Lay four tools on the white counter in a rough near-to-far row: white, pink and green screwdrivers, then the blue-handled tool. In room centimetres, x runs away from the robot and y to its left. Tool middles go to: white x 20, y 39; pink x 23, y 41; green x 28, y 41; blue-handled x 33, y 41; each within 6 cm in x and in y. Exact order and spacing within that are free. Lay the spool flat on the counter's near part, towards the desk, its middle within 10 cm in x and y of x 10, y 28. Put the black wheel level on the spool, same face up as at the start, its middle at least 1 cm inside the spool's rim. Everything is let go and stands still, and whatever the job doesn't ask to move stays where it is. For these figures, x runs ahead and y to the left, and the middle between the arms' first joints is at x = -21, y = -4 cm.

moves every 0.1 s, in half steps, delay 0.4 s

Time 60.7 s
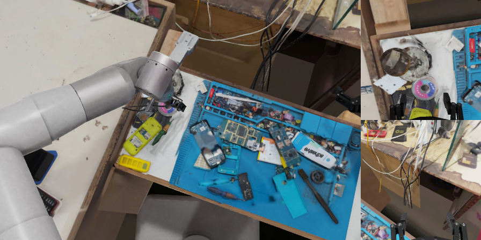C576 R603709323481558579597499524070e592702202 L490736321505599511590500456067e424646275

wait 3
L500510498
L498518498
L498522498
L498524500
L498524500
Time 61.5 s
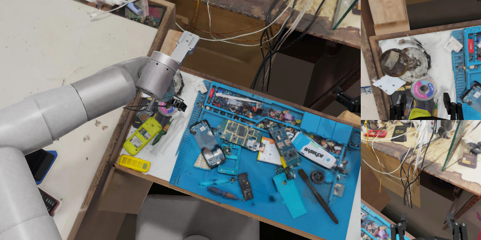C576 R603709323481558579597499524070e592702202 L490736321505599511590500456067e424647275

L496526498
L498524498
L498522498
L498516500
L496514500
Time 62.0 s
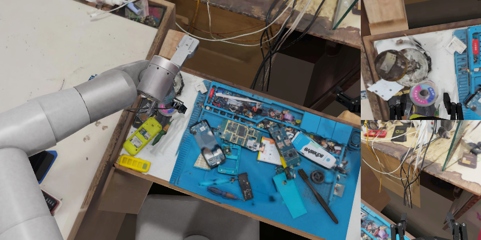C576 R603709323481558579597499524070e592702202 L490741321506599512590500456067e425649275

L498510500
L498508500
L498506500500500500473
L496504500500498500473
L496502500500498500482
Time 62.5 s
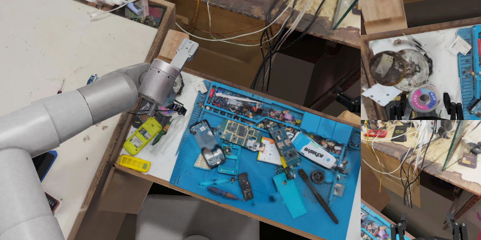C576 R603709323481558579597499524070e592702202 L490745321506599511590500456067e425651275

L496502500500500500484
L496502500500500500484
L496502500500500500484
L496482500
L496462500
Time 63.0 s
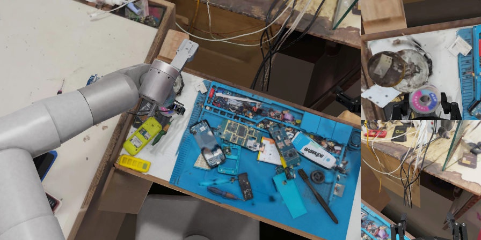C576 R603709323481558579597499524070e592702202 L491746321506599511590499456057e426651275

L482446497502506500490
L466440492502514500490
L449444487502518500490
L445448486502520498490
L464468492500512498490
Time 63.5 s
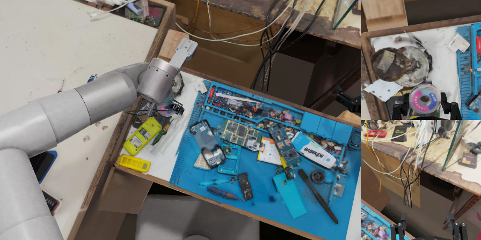C576 R603709323481558579597499524070e592702202 L489742320506599510589499455057e424649274

L490486499e490484495
L502494500e502488502
L500496502
hold
hold
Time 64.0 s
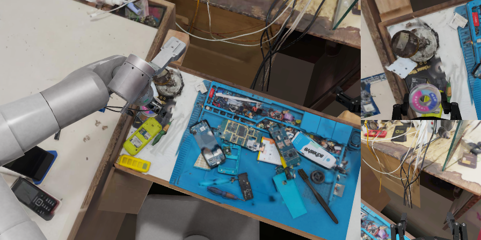C576 R603709323481558579597499524070e592702202 L479731317508599510583499444057e414644269

hold
L490500499e492498495
L458502495502498500490e471496478
L415504488502494500490e445494452
L385504477502492500490e428492429
L372504462500492502490e423490413
L375504448498492502490e428490405
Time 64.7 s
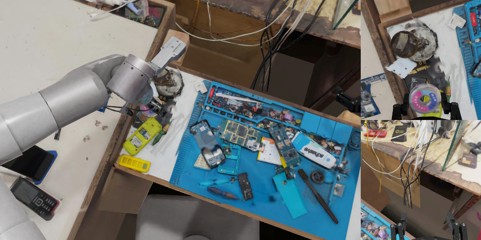C576 R603709323481558579597499524070e592702202 L478731317508599510582499443057e412642267

L389504443498492500490e440492406
L413504448498492500490e455494419
L446502464498494500490e473496448
L479500485e489498477
L496500496
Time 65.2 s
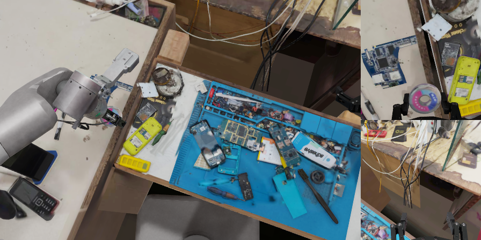C576 R603709323481558579597499524070e592702202 L451732309507599512585501447057e397640250

L498500498
hold
hold
hold
hold
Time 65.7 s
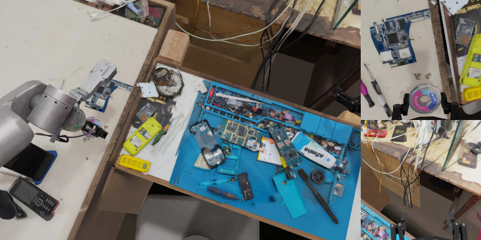C576 R603709323481558579597499524070e592702202 L441732303506599511586500450057e391640240

hold
L500510500
L500522500
L500530498
L500532498
L500532498
L498532498e507494516
L498530498e507492516
L496526504
L500520504
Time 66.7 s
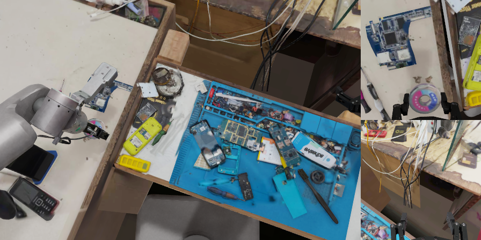C576 R603709323481558579597499524070e592702202 L441737303507599511586500450057e392641241

L500518500
L500512500
L498510500
L498506500500500500514
L498504500500500500512e504492506
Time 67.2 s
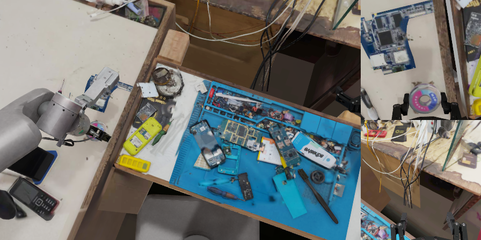C576 R603709323481558579597499524070e592702202 L441744303507599511586500450057e393640244

L500502500500500500509e504490506
hold
hold
hold
hold
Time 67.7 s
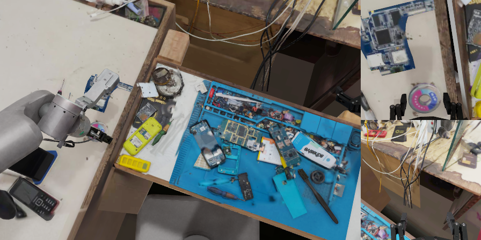C576 R603709323481558579597499524070e592702202 L441745302507599511587500450066e393640245

L500480500
L498460500
L524436498500500500477
L549422493502500500477
L573420489504502498485
L583426485
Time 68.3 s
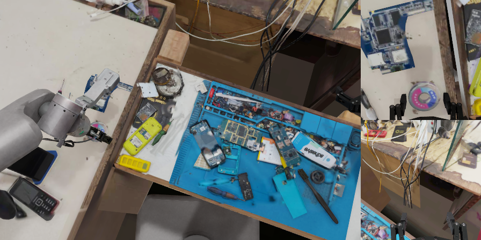C576 R603709323481558579597499524070e592702202 L441743302506599510586500450067e393639245

L555456494e515470523
L520482503e507480512
L498498502
L498500498
hold
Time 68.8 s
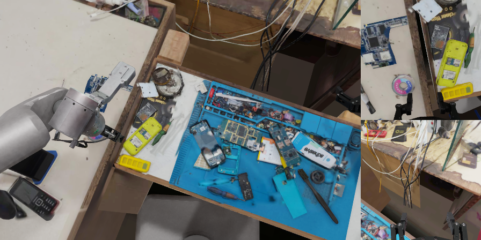C576 R603709323481558579597499524070e592702202 L455727299507599510587499451045e394635246

L504500502e504498506
L519504511502504500500e511498519
L542508525508510501500e525498540
L568512532512516501500e538498557
L592514536512522499500e554500570
L618518536514528497500e567506578
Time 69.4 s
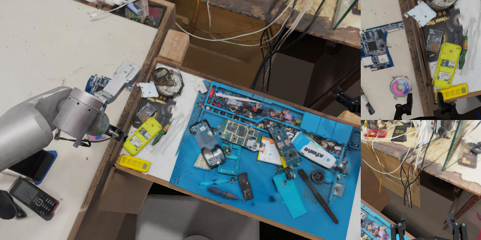C576 R603709323481558579597499524070e592702202 L457725300507599511586500449045e396632249

L646518530516532493500e583510582
L674520511517534489500e597514582
L693518494517538485500e609520577
L708516469515542481500e618524568
L718510446514542477500e625528556
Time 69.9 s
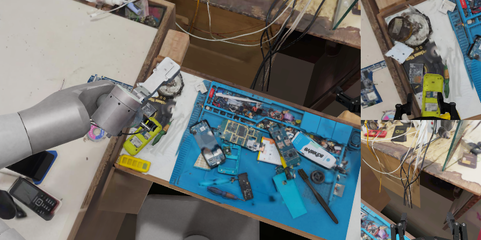C576 R603709323481558579597499524070e592702202 L479728309511597522576506435045e408633263

L720504420510542475500e628532542
L713496398506540472500e626534530
L698486383504538470500e619532516
L676480377502536472500e610528505
L650476379502530474500e596526498
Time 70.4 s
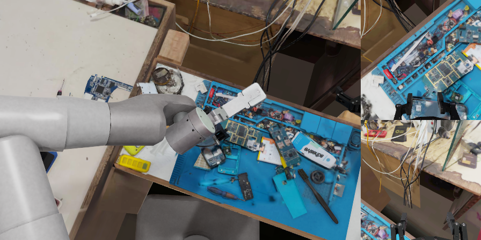C576 R603709323481558579597499524070e592702202 L529731304536589529551507414045e436638280

L619476393499524478500e579522493
L584480413499520484500e557516492
L549486449499512490500e534508494
L521494479e514504497
L506498498
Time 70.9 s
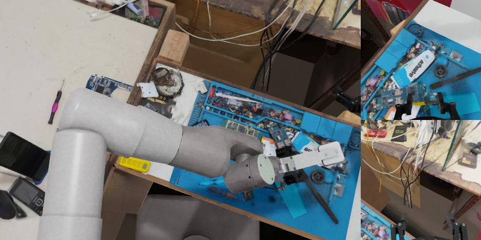C576 R603709323481558579597499524070e592702202 L574727276563576516524501403045e462644284

hold
hold
hold
L506506502500492498500
L510516507500484496500
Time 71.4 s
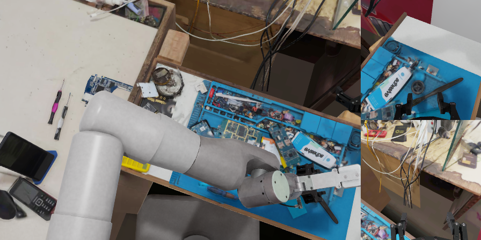C576 R603709323481558579597499524070e592702202 L583725267569572511517499401045e470647283

L510524501500482498500
L508528503500482498500e505566484
L510528501500482498500e501574482
L510530501496480496500
L512526503498482496500
L510526503500482498500
L510528503500482498500e510560471
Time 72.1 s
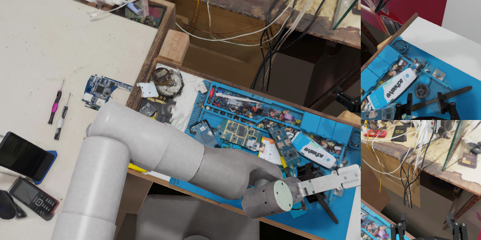C576 R603709323481558579597499524070e592702202 L585729269568570522530501405045e472655280

L510528501500482498500e506568466
L508528501498482498500
L510526501498484496500
L510526503500490498500
L508530503e502538474
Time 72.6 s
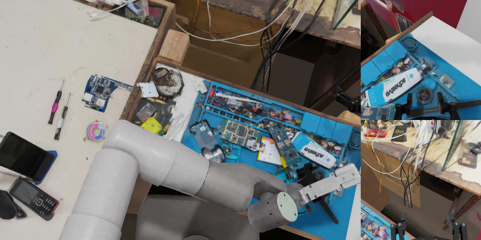C576 R603709323481558579597499524070e592702202 L588735271565567534546501411045e474668275

L508524505e498538476
L504524502
L502518506
L504512504
L504508500e495524482
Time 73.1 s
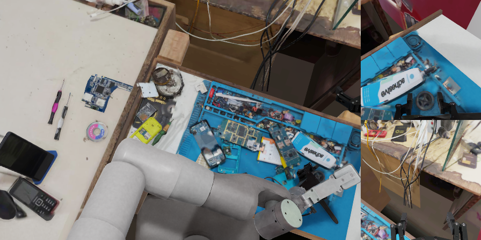C576 R603709323481558579597499524070e592702202 L591741272563566540553501415045e477677269

L502508498e491528479
L498508498496498500475
L496506502498498500475
L496502504500498500484
L498502504500498500485
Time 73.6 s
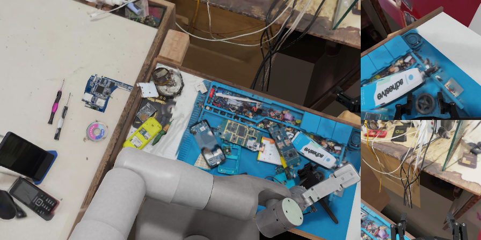C576 R603709323481558579597499524070e592702202 L592743273563566540553501415045e477681266

L498502504500500500486
L498502502500500500486
L496482502
L498462502
L490432503500506500490
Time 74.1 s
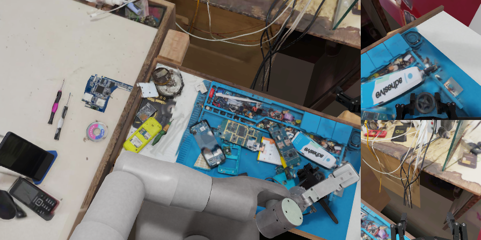C576 R603709323481558579597499524070e592702202 L592744272563566540554499416035e476683265

L476414506500512498490
L455412515502518498490e429470538
L441420516502522498490e413464536
L433422518500522498490
L431422520502524498490
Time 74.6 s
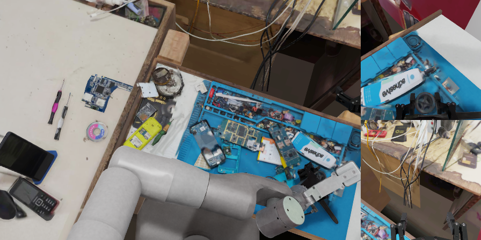C576 R603709323481558579597499524070e592702202 L589736272563568538552499414035e472680268

L432422522502524498490
L430424522502524498490
L459452515504512498490
L487480511
L502496494
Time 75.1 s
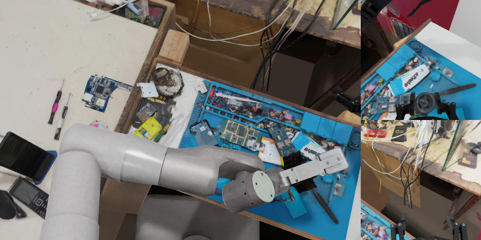C576 R603709323481558579597499524070e592702202 L574717275570567523533498406035e453670276

L502498496
L502498496
L502496496
L502498496
L502498496
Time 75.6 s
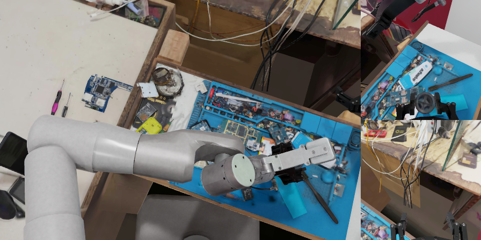C576 R603709323481558579597499524070e592702202 L567710278572567519526500403035e443662278

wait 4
L494502506e494498500
L480512523500496502490e480494497
L457524549500490502490e460490493
L433536572500486502490e439484486
L408544592500482504490e421480479
L383548603500480504490e410474470
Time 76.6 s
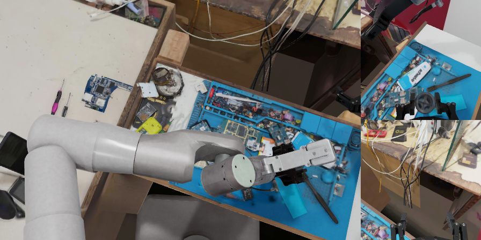C576 R603709323481558579597499524070e592702202 L567710278572566519526499403035e441661278

L361548609502478504490e399470457
L339548608502476504490e395466445
L321544599502474502490e394462431
L304540588502474502490e395460417
L293534567502478504490e402460403
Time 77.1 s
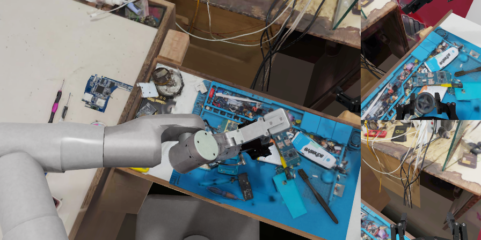C576 R603709323481558579597499524070e592702202 L547718296569567527537499407035e425657273

L287528546502478504490e411462394
L290524524500478502490e423464385
L298520501500480502490e438466380
L311516480500482502490e450470378
L328512461500484500490e464474379
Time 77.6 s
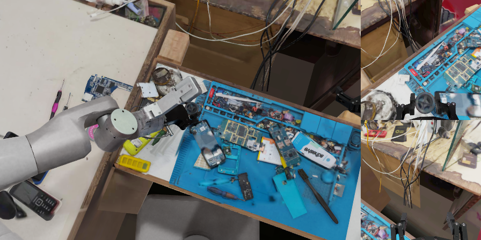C576 R603709323481558579597499524070e592702202 L502726316563567540552501415035e400648254

L347512448498486500490e475478386
L370512441496488500490e487482397
L394512441496490500490e494486411
L419510447498492500490e499492426
L444504462500492498490e502496444
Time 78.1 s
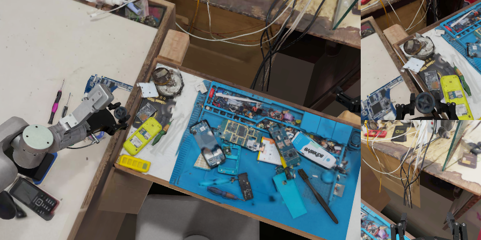C576 R603709323481558579597499524070e592702202 L458730312558566548563502422035e387641225

L465502478e502498468
L481502491e501498486
L490502497
L494502500
L494502500
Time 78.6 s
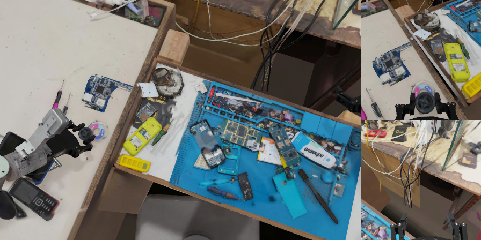C576 R603709323481558579597499524070e592702202 L438731299556566550567499426035e385638207

L494502500
L494502500
L494502498
hold
hold
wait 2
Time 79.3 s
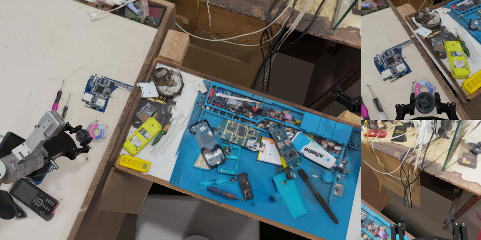C576 R603709323481558579597499524070e592702202 L436732299556566550568499426035e385638206

L508504507
L513510513
L519514513
L519516511
L519516511
L521516511
L515520509
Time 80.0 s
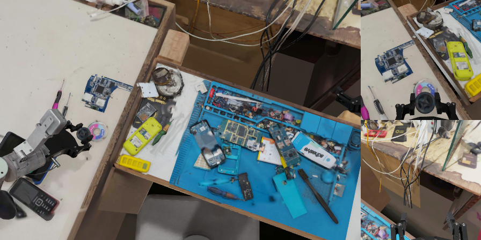C576 R603709323481558579597499524070e592702202 L437732300555566551568500427035e385638208

L512524505
L506528500
L504528496
L502524496
L502520496
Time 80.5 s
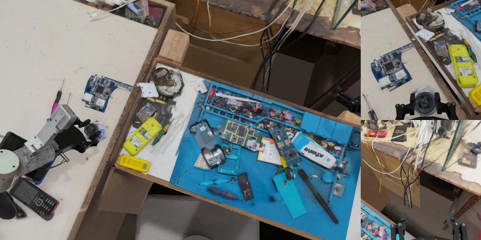C576 R603709323481558579597499524070e592702202 L441736304555566551568500427035e385639215

L504514498
L502510498
L502506498498500500514
L502504498498500500512
L504502498500502500509
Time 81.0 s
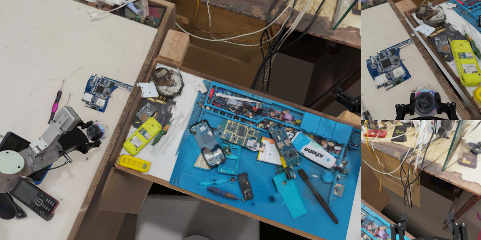C576 R603709323481558579597499524070e592702202 L441741304555566551568500427035e386640219

L504502498
L502502496
hold
hold
L502480498
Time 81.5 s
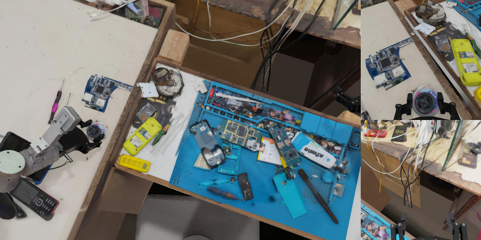C576 R603709323481558579597499524070e592702202 L441742304555566550568500426045e386640219

L500460500
L519442509498498506473
L537440510493498512473
L561436512491502511482
L565440512489502515500
L547460511495502508500
L523476510
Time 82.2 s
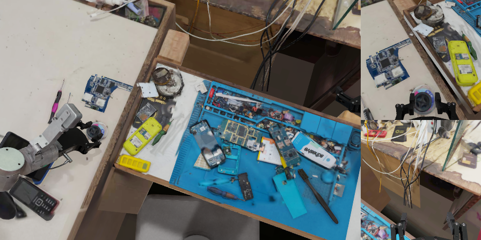C576 R603709323481558579597499524070e592702202 L443736303552571547568499427029e385639215

L500494504
L500496504
L500496504
L500496504
L500496502
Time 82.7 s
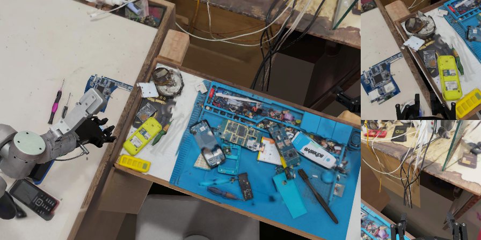C576 R603709323481558579597499524070e592702202 L453728304547577542568499426019e385639217

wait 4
L504500502e500500506
L511502509498500500500e501500518
L527504514494498498500e504500536
L537506520492496495500e507500553
L547508523490496497500e512498565
L554512526488496499500e517496577
L563514524486496501500e525494586
